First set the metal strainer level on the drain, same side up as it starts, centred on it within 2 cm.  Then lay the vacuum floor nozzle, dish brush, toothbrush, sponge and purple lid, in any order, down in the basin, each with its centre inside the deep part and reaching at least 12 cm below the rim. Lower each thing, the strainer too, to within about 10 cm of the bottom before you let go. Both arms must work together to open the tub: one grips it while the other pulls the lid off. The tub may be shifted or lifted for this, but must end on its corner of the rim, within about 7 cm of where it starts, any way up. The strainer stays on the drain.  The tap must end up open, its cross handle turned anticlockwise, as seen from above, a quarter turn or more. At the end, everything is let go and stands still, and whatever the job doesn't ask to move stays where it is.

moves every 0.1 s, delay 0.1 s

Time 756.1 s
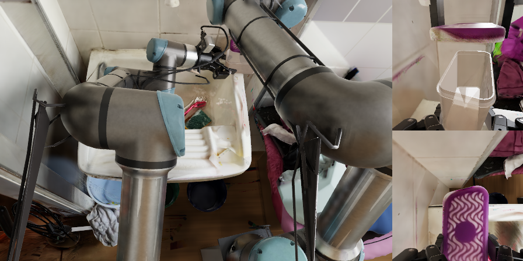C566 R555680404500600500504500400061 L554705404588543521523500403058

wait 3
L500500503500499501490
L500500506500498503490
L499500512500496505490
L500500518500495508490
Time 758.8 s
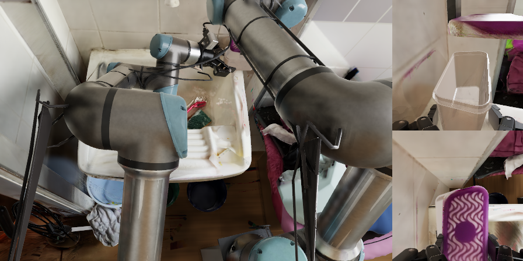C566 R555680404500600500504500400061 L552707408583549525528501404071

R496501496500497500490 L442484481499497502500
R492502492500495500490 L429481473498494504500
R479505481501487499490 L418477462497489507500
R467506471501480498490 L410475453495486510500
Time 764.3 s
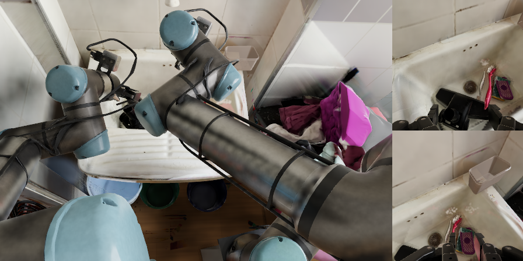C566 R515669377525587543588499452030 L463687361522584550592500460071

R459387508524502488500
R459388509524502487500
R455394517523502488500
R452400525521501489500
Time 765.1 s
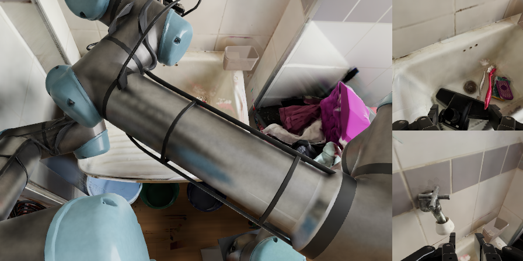C566 R493622388539562568587500450030 L463687361522584550592500460071

R473475528506499497500
R483485517503499498500
R491492509
R495496504
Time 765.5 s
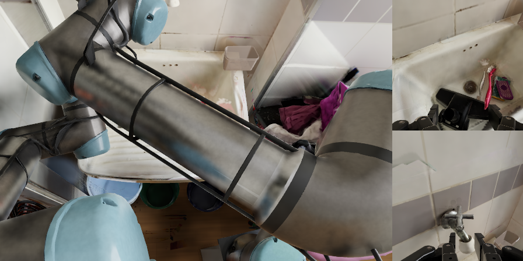C566 R487616395540558571587500451030 L463687361522584550592500460071

R498498502
hold
hold
hold
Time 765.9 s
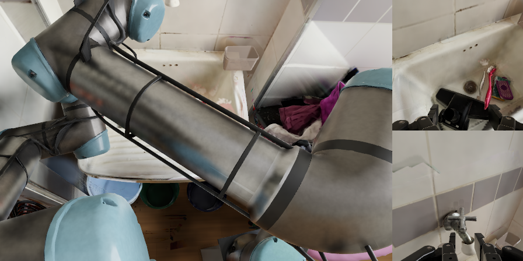C566 R486616395540557571587499451030 L463687361522584550592500460071

hold
R503504505
R506508510500501501500
R512515519
R517523527
R517524528
R517524527
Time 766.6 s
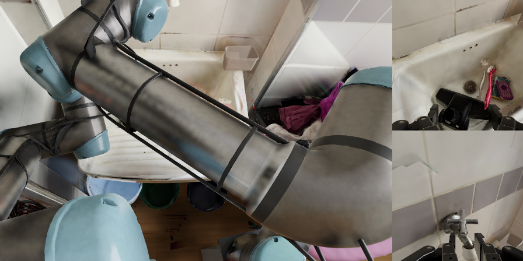C566 R489619400540557571587500451030 L463687361522584550592500460071

R513520522
R510515516
R507511510
R504507506
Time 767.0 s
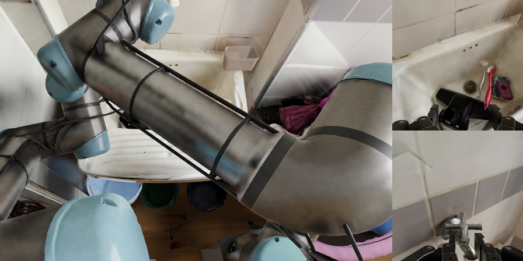C566 R492623405540557571587500450030 L463687361522584550592500460071

R503504503
R501503501
R501502500
R501502500
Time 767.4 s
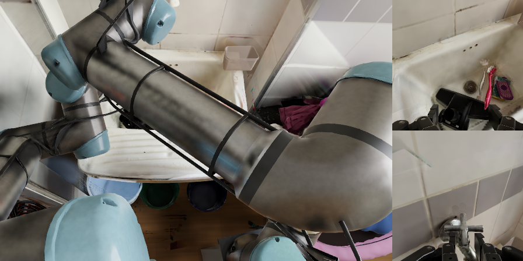C566 R492624406540558571587500450030 L463687361522584550592500460071

hold
hold
hold
hold
R500500500500495500487
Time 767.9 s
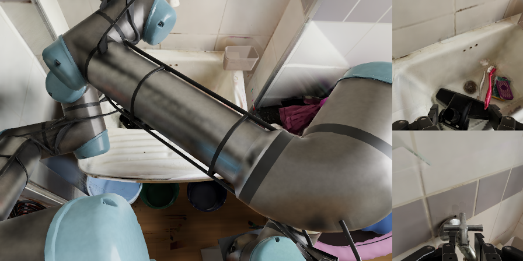C566 R493625406540558571587500450030 L463687361522584550592500460071

R501500499500488500487
R503499499500476500487
R505497498501465500490
R507497498501456500500
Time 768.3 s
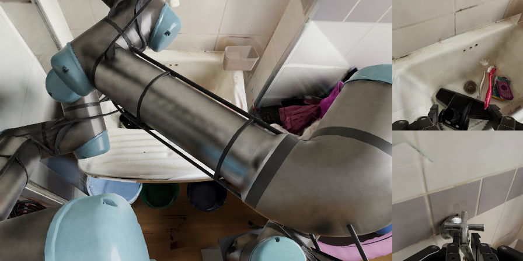C566 R493625406531558575592500462017 L463687361522584550592500460071

R508496498501450500500
R509496498502447499500
R509495499503446498500
R509494500504446495500
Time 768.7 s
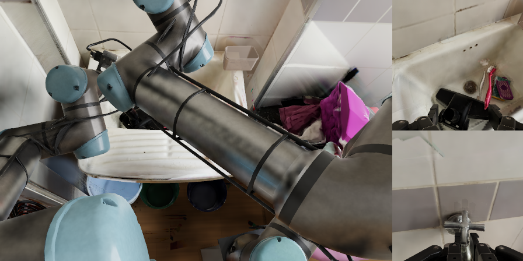C566 R494626406503559580600500496017 L463687361522584550592500460071

R508494500505446492500
R508494501507447490500
R508494502508447489500
R508495503510447488500
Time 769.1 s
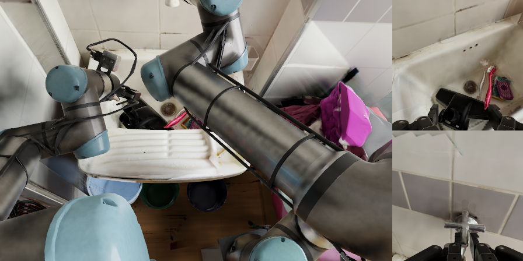C566 R497625406467558574589493545017 L463687361522584550592500460071

R507496505511448489500
R506496506513448490500
R506496507513448491500
R505496507514448493500
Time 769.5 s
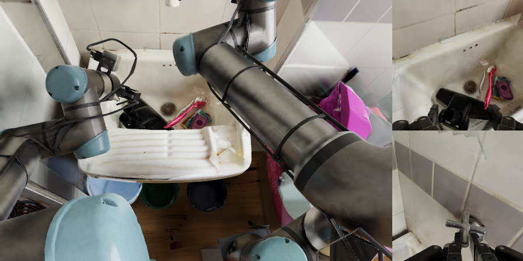C566 R498625408443557559560480577017 L463687361522584550592500460071

R505496508514448494500
R504497507512455496500
R503497506510461498500
R503497504507474499500
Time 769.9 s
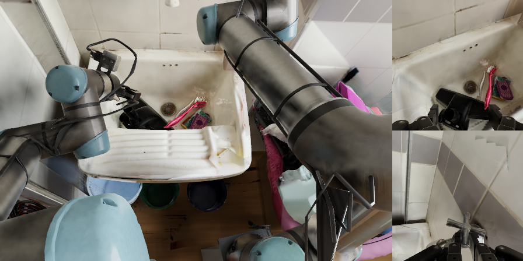C566 R499625409425555537523469592017 L463687361522584550592500460071

R502497503504484500500
R501497502502491500500
R501498502501496500500
R500498501
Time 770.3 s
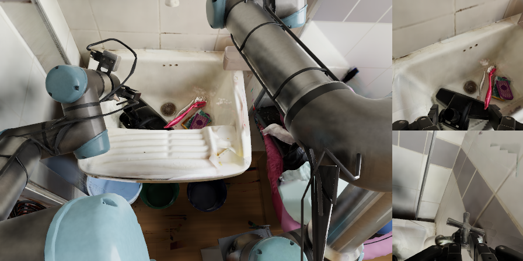C566 R499625410421554528510466594017 L463687361522584550592500460071

R500498501
hold
hold
hold
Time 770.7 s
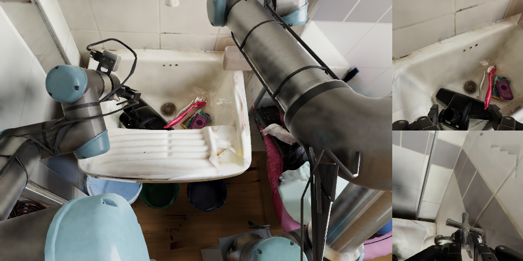C566 R499625410421554528510466593017 L463687361522584550592500460071

R500499500500500500518
R501499499500500500518
R507495497500500500518
R514491495500500500518
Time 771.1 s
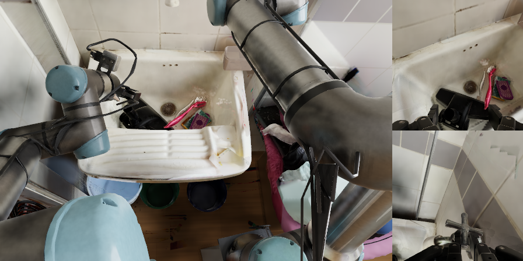C566 R499624410421554528510466593022 L463687361522584550592500460071

R525483487500500500507
R535476480
R543472465
R548469453
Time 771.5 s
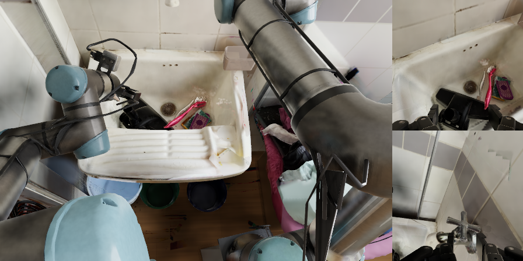C566 R506620407421554528510466593034 L463687361522584550592500460071

R543472453
R536477456
R524485469
R515491480
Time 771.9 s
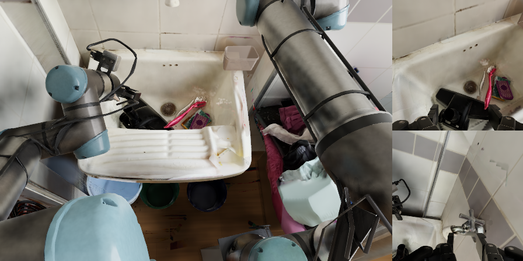C566 R516613397421554528510466593034 L463687361522584550592500460071

R508495488
R504498494
R502499496
R501500498
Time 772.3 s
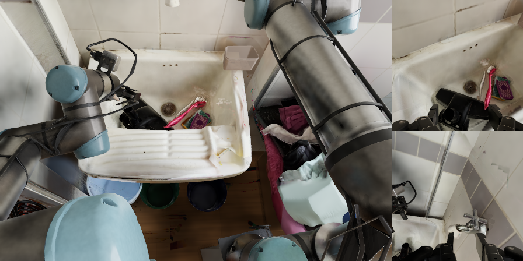C566 R517612394421554528510466593034 L463687361522584550592500460071

hold
hold
hold
hold
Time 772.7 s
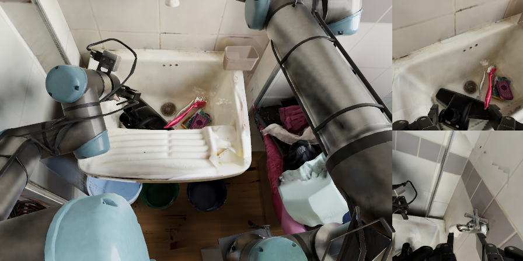C566 R518612394421554528510466593034 L463687361522584550592500460071

hold
hold
hold
hold
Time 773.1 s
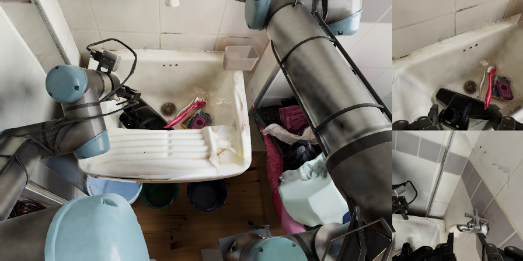C566 R518612394421554528510466593034 L463687361522584550592500460071

hold
hold
hold
hold
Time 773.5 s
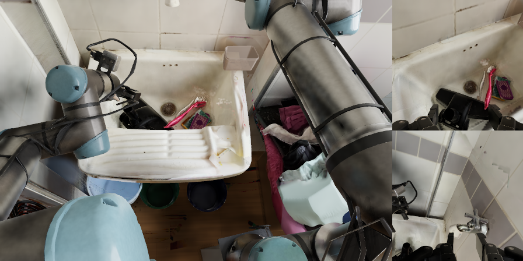C566 R518612394421554528510466593034 L463687361522584550592500460071

hold
hold
hold
hold
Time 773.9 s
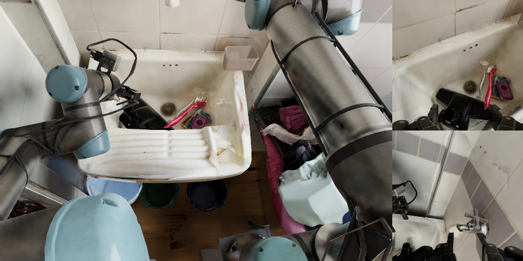C566 R518612394421554528510466593035 L463687361522584550592500460071

done
